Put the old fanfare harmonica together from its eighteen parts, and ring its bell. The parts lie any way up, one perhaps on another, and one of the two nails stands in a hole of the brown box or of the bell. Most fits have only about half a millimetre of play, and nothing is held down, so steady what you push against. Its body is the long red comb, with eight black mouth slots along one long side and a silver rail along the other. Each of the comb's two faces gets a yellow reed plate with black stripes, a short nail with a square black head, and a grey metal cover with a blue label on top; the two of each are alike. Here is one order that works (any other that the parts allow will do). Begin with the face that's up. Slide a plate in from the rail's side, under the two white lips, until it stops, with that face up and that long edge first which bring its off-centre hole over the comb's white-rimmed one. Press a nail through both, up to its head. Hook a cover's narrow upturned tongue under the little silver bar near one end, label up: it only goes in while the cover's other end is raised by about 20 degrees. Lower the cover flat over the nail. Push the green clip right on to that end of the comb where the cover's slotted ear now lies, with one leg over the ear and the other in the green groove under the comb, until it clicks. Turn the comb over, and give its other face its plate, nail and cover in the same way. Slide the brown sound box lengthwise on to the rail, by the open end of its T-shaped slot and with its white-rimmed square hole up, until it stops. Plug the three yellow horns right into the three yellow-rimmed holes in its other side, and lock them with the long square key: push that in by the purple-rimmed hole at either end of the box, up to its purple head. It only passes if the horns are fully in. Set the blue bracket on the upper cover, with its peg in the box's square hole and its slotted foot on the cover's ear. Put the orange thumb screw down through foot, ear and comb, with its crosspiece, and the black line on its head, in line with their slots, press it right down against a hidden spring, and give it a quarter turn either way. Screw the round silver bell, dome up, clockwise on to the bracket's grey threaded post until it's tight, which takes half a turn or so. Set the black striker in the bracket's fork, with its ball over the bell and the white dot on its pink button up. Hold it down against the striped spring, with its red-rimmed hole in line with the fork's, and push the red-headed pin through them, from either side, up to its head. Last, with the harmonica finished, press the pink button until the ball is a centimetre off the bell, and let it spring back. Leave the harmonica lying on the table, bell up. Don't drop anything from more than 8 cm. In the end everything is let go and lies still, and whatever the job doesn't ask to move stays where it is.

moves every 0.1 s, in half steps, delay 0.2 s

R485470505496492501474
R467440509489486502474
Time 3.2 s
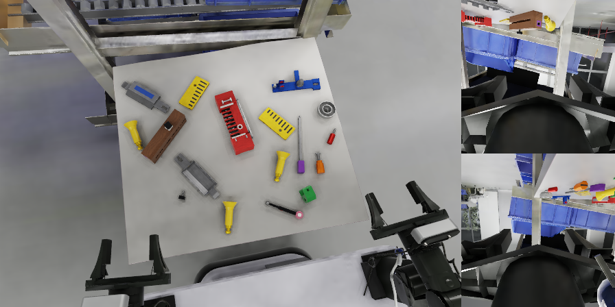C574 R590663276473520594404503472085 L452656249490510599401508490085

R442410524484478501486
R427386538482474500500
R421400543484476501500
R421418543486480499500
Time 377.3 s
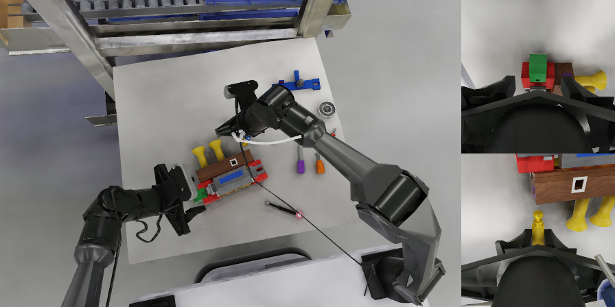C574 R507682315475596511408481465018 L482677273557579523459503591061

R466456487503494517490
R468456489503496517490
R470456489503496517490
R471456490503498517490
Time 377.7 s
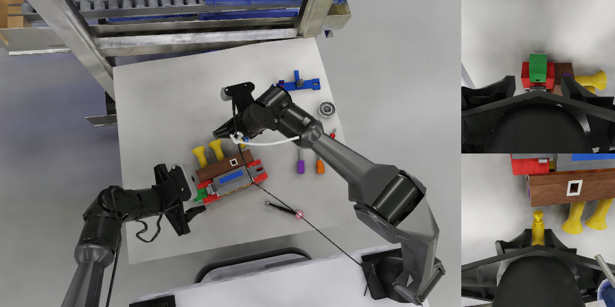C574 R506683314475596510409480464018 L482677273557579523459503591061

R471456490503498517490
R475458495503498515490
R480464498504498511490
R487474501503500507490
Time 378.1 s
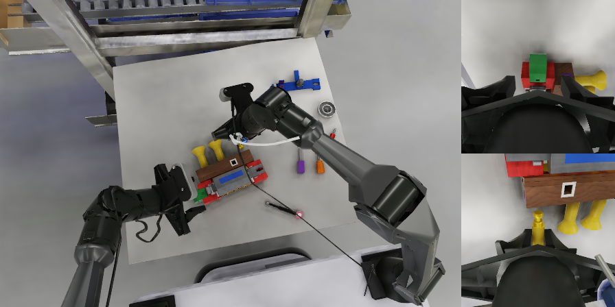C574 R504681312472595509410477463018 L482677273557579523459503591061

R496488501
hold
hold
hold
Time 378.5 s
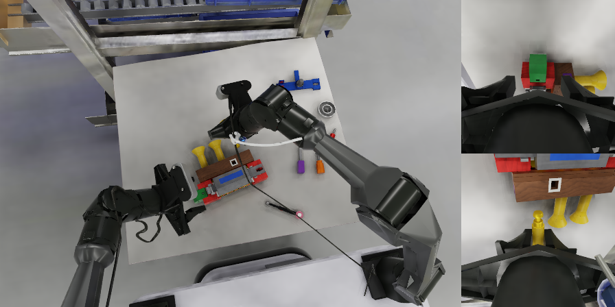C574 R502677312468594511411474462018 L482677273557579523459503591061

hold
L504508499
L508516502
L508522502
L509524504
L509522504
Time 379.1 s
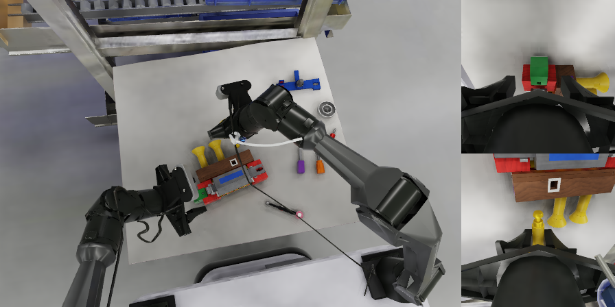C574 R502677312468594511411474462018 L483679273556580522460503592061

L507520504
L505516503
L505514505
L505514505
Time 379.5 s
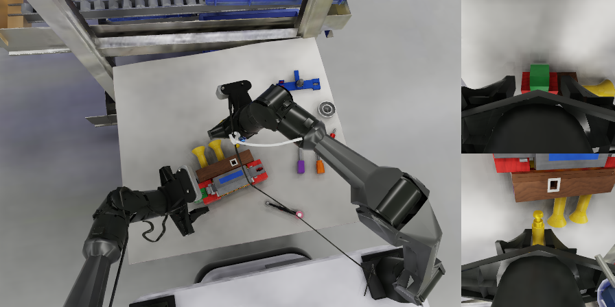C574 R502677312468594511411474463018 L484683273556580522459503591061

L505514505
L503510503
L504504501
hold
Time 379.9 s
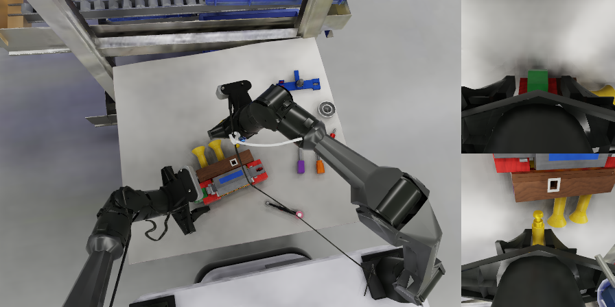C574 R502677312468594511411474462018 L484686274556580523459503591061

hold
hold
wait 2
L500496498500500500460
L500496498500500500460
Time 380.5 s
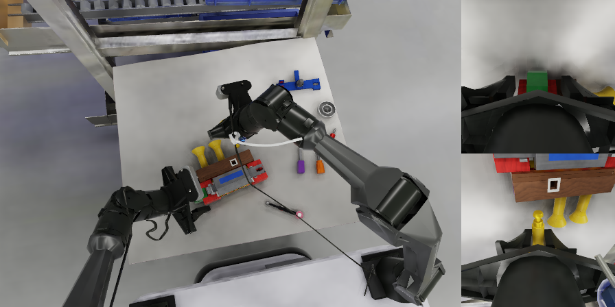C574 R502677312468594511411474463018 L485686274556580523459503591061

L500496500500500500460
L500496500502500500460
L500496500502502500460
hold
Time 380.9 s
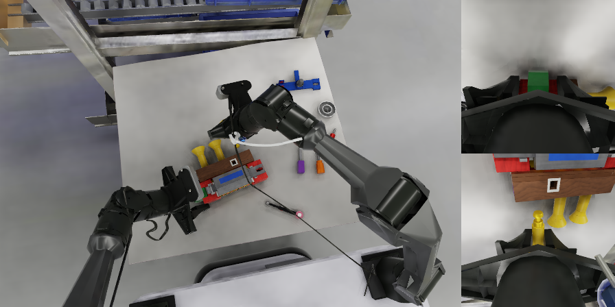C574 R502677312468594511411474463018 L485686274556580523459503591050

R502514498
R502524498
R502528498
R498516502
R496510501
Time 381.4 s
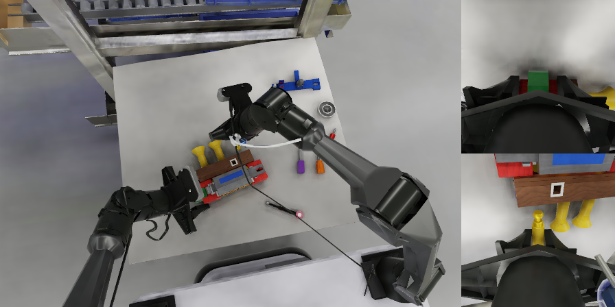C574 R503681311470595509410475463018 L485686274556580523459503591050

R496508499
R496512499
R496510499
R495504495
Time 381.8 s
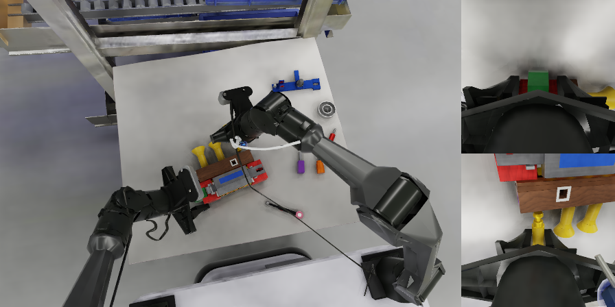C574 R503684311470595510410475464018 L485686274556580523459503591050

R496500489
R496498491
R497496495
R494496499
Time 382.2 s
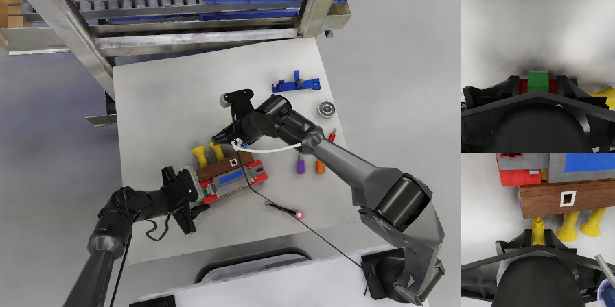C574 R504685310470595510410475464018 L484686274556580523459502591050

R496496499
R494496499
R494496499
R496496501
R498498502
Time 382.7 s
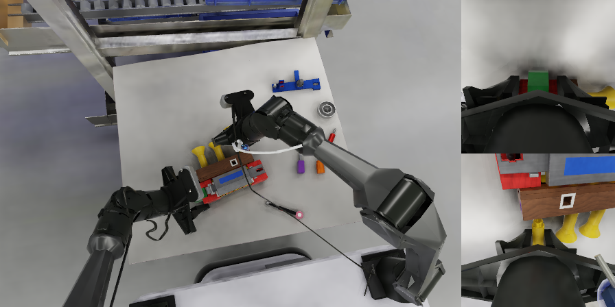C574 R504685310469595510410475464018 L484686274556580523459502591050

hold
hold
hold
R498498498502502502490
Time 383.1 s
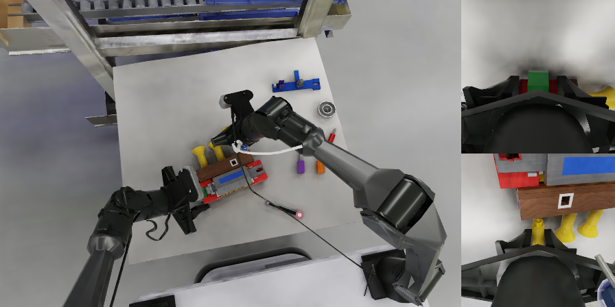C574 R503685310469594510411475463018 L484686274556580523459502591050

R499498494
R500498492
R502500492
R502500492
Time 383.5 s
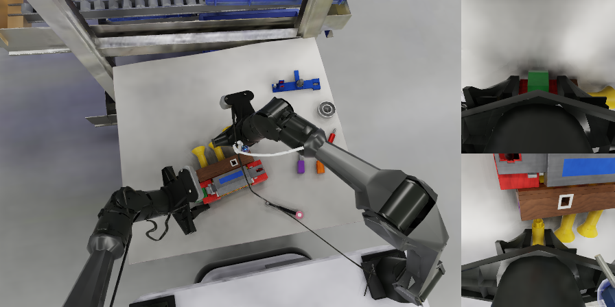C574 R503685309468594511411474462018 L485686274556580523459503591050

R504502493
R501502496
hold
hold
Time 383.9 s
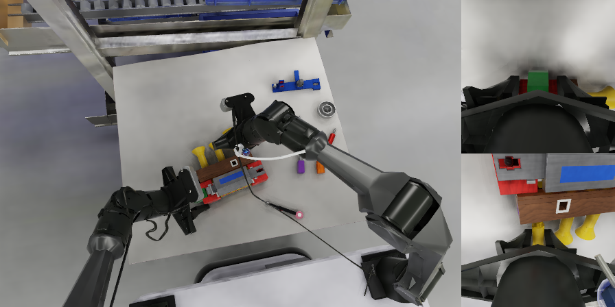C574 R504685308468594511411474462018 L485686274556580522460503592050

hold
R503504497496504499490
R505504495496506499490
R504504493498502500490
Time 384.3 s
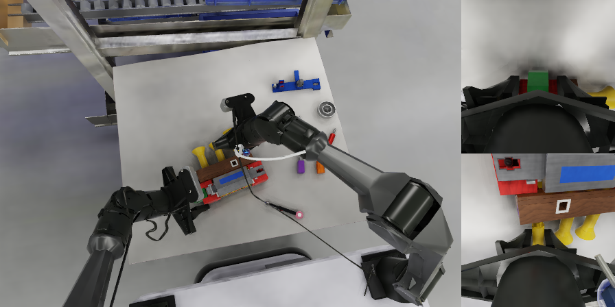C574 R504685308468594511411474463018 L485686274556580522460503592050

R502502492
R499500494
hold
hold
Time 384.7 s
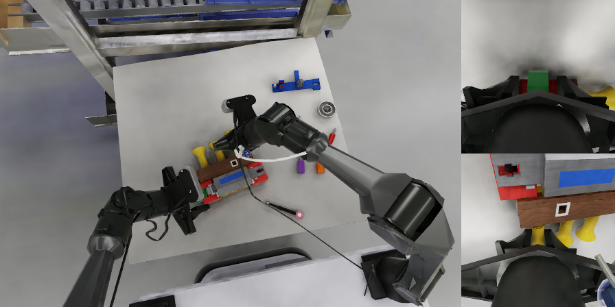C574 R504685307468594511410474464018 L485686274556580522460503592050

hold
R501498496504496501490
R502496490506494501490
R504498489504496501490
R504498489
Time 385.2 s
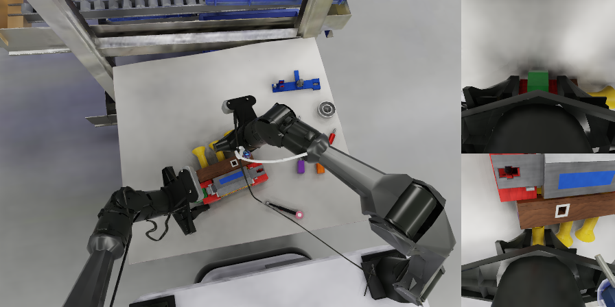C574 R505685306468594511411474463018 L485686274556580522460503592050

R504500489500500498490
R507504487498502498490
R507504487
R504504489
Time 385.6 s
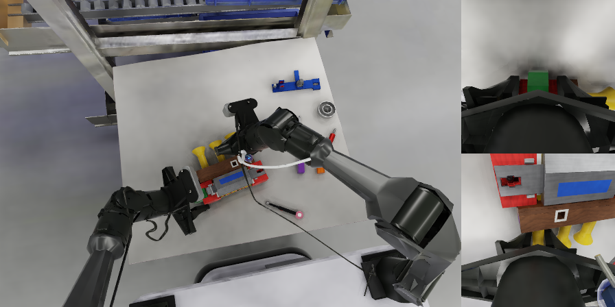C574 R505684305467594512411474463018 L485686273556580522460502592050

R501502494
hold
hold
hold
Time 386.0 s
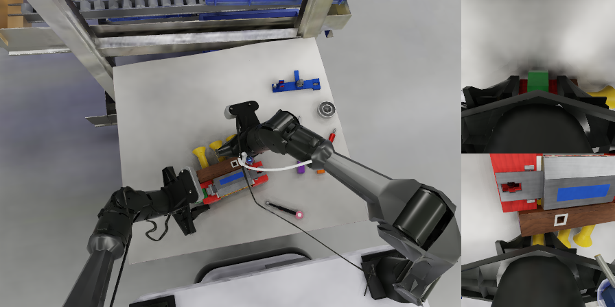C574 R506685304468594512411474464018 L485686273556580522461502592050

R500502500498500500520 L500502502500498500514
R502502502498500500520 L500502500500498500509
R502500502498500500516 L500500500500498500507
L498506500
L498508498
